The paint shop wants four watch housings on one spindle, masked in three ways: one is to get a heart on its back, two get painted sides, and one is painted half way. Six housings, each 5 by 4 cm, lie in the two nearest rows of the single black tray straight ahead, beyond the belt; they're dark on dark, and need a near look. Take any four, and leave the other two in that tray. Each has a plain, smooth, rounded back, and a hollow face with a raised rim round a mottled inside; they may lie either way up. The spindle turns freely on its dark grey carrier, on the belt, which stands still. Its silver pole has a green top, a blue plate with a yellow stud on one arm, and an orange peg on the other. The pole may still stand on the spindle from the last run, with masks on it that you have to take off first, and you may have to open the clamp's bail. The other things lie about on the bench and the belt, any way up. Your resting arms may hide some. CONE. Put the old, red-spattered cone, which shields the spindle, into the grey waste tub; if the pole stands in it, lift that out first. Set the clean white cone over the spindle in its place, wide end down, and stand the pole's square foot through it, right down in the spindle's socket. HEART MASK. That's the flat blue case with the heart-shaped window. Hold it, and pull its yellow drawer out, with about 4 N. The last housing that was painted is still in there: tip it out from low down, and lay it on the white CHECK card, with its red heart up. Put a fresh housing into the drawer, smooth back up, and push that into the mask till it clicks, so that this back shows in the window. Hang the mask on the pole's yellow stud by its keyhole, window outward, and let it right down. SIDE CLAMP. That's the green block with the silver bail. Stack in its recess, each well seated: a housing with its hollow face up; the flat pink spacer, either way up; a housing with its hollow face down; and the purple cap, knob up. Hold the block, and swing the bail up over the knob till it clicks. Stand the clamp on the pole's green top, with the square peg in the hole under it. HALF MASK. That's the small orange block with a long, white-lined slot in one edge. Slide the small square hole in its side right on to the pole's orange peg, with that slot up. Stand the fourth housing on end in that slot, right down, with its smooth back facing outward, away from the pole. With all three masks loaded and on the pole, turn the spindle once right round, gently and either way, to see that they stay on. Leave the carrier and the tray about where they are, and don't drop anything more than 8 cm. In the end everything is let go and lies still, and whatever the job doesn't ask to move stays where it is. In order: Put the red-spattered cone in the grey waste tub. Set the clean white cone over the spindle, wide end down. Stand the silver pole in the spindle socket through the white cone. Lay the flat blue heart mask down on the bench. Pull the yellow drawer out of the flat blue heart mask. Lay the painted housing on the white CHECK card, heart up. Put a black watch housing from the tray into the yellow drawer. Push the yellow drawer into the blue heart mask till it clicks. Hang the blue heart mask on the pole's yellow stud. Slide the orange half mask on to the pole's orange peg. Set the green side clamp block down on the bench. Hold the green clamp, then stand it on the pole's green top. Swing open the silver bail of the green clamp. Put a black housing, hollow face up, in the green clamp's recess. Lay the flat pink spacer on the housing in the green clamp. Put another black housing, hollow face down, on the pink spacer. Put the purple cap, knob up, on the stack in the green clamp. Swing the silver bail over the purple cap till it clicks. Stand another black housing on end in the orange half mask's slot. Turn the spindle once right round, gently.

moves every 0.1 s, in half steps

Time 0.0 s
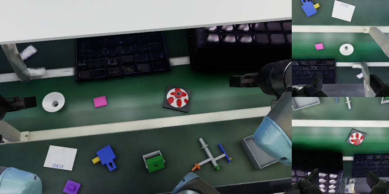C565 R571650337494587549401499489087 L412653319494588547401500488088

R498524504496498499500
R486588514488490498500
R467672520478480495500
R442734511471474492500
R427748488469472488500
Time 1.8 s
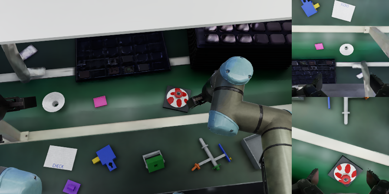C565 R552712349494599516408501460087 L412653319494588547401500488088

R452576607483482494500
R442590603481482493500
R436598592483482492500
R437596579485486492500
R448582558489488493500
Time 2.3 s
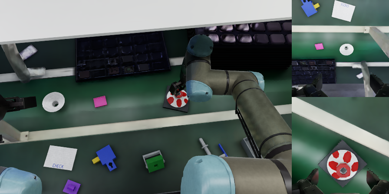C565 R539732370499600502414500448087 L412653319494588547401500488088

R465554536493494495500
R484524514
R496506503
hold
hold
hold
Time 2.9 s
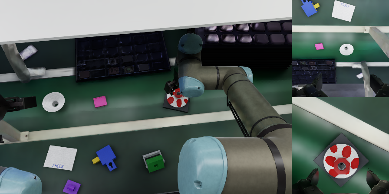C565 R536737373500600500415500447087 L412653319494588547401500488088

R500508500500498500469
R502516498500498500469
R502522496500498500470
R502520496500500500484
R502518496
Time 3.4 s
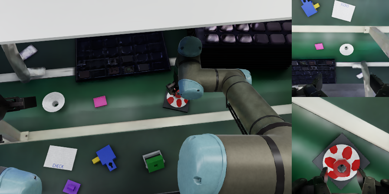C565 R536740373500600500416500446057 L412653319494588547401500488088

R502516496
R502514498
R502512500
R502512500
R502512498
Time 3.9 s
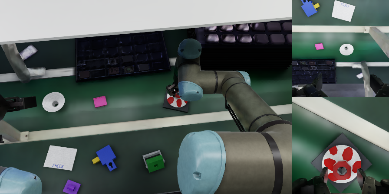C565 R536742372500600500416500446057 L412653319494588547401500488088

R502512498
R502510498
R502510500
R502508500
R500508500
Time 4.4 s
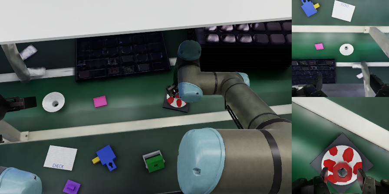C565 R536744372500600500416500446057 L412653319494588547401500488088

R500506498
R500508498
R500508498
R500508500
R500508498
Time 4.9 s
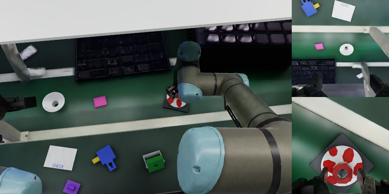C565 R536745372500600500416500446057 L412653319494588547401500488088

R500508498
R500508498
R502506500
R502506500
R500504500
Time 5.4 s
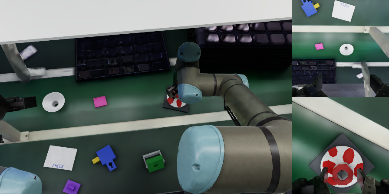C565 R536746372500600500416500446057 L412653319494588547401500488088

hold
hold
hold
R500502498500500502472
R500500498500500502472
R500500500500500500472
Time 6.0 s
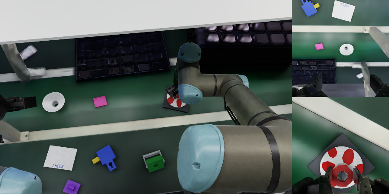C565 R536747372500600500416500446040 L412653319494588547401500488088

R500498502500500500486
R500498502500500500492
R500498500500498500492
R502470500500500500492
R502440500
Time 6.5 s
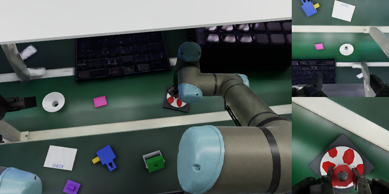C565 R536744372500600499416500446037 L412653319494588547401500488088

R500416502
R500416502
R500446502
R500476500
hold
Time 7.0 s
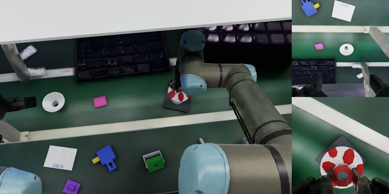C565 R536732372500600500416500446037 L412653319494588547401500488088

hold
R512498500502502500490
R545496494502510500490
R593494486500520500490
R639492472500530500490
R673492454500540500490
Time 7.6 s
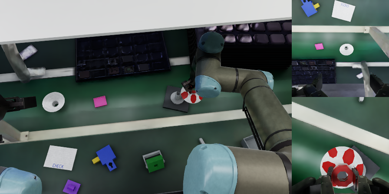C565 R555731369500600500409500458037 L412653319494588547401500488088

R696492433500546500490
R703494411500552500490
R700498389500556500490
R686502371500558500490
R667504360500558500490
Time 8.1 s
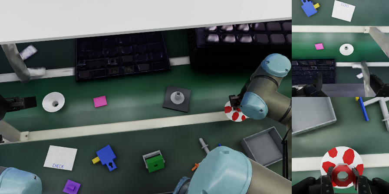C565 R599730346500600500400500499037 L412653319494588547401500488088

R642506357500554500490
R615510360500550500490
R589512372500544500490
R565512391500538500490
R543508419500530500490
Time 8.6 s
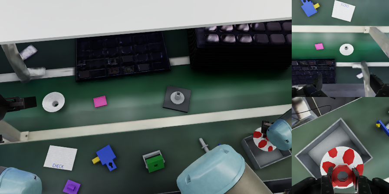C565 R622732317500600500406500535037 L412653319494588547401500488088

R525506449500518500490
R509502477500508500490
R501502494
hold
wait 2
R500510500
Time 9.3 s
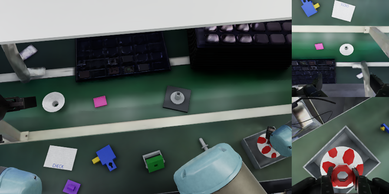C565 R624733313500600500408500540037 L412653319494588547401500488088

R498518500
R498522500
R498522500
R500522500
R500524500
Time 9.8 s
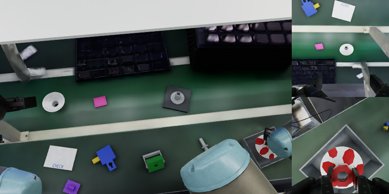C565 R624737313500600500408500540037 L412653319494588547401500488088

R500522500
R498522498498500500490
R498516498
R498516500
R500514500
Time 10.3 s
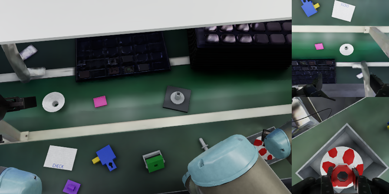C565 R624742313500600499408501540037 L412653319494588547401500488088

R500516500
R500514500
R500514500
R500514500
R500512500
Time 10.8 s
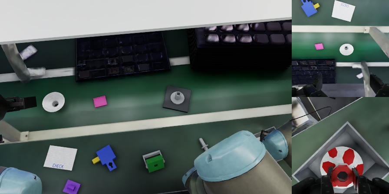C565 R624745313500600499408500540037 L412653319494588547401500488088

R500510500
R500508500
R500508500
R500508500
R498508500
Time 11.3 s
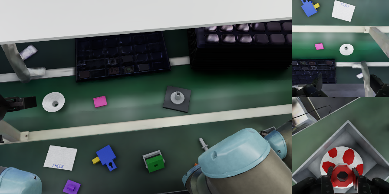C565 R624746313500600499408500540037 L412653319494588547401500488088

R498508500
R498506500
R500506500
R500506500
R500506500
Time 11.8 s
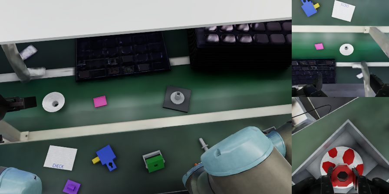C565 R624748313500600499408500540037 L412653319494588547401500488088

R500506500
R500506500
R500506498
R498506498
R500506500
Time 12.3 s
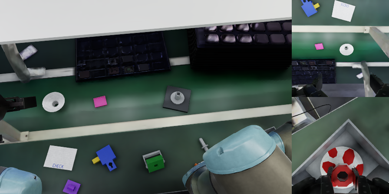C565 R624749313500600499408500540037 L412653319494588547401500488088

R500504500
hold
hold
hold
R500498500500500500520
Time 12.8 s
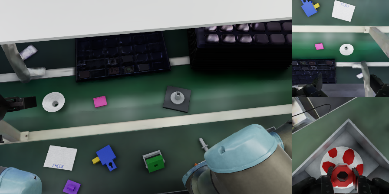C565 R624749313500600499408500540037 L412653319494588547401500488088

R500498500500500500520
R500498500500500500520
R500500500500500500512
R500470500
R500440500
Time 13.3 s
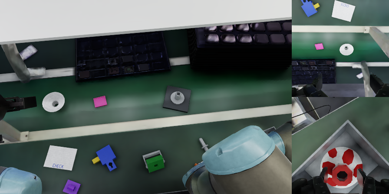C565 R623747312500600499408500540057 L412653319494588547401500488088

R502416502
R502418502
R500448502
R500478500
hold
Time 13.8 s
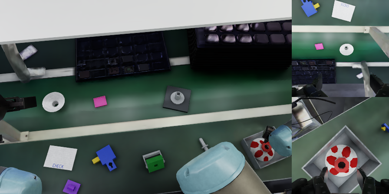C565 R624734313500600499408500540057 L412653319494588547401500488088

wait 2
L503532504493498505500
L512610514479496519500
L520698519464496542500
L521736513462498560500
L514706502472502563500
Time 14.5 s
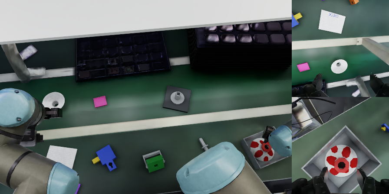C565 R624734313500600499408500540057 L415686321469590529405471488088

L506634497484504548500
L502560498493504523500
L500514500499502506500
hold
hold
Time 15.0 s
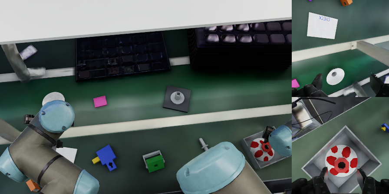C565 R624734313500600499408500540057 L415698321456586526410456492088

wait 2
L499502504498500502500
L502506518497498506500
L503514539494498511500
L506526561492498515500
L506540577489498519500
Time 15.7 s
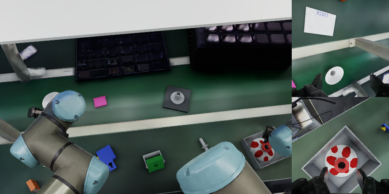C565 R624734313500600499408500540057 L416702329449583522414450493088

L506554590489498523500
L506568596487498524500
L503584597484498526500
L500598595484498526500
L495608588486500526500
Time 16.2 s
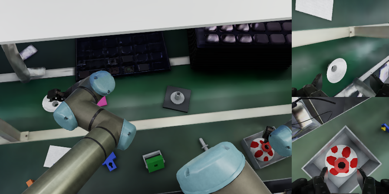C565 R624734313500600499408500540057 L417720350433573513426433498088

L492612578487500523500
L490608565487502521500
L489598551488500517500
L489578535490502515500
L493550521495500509500
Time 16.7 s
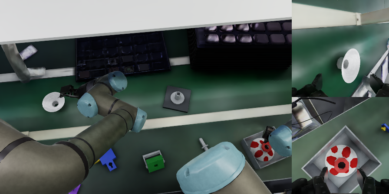C565 R624734313500600499408500540057 L414741362424564507436423505088

L497522508
L499504504
hold
hold
hold
L494504503500492500460
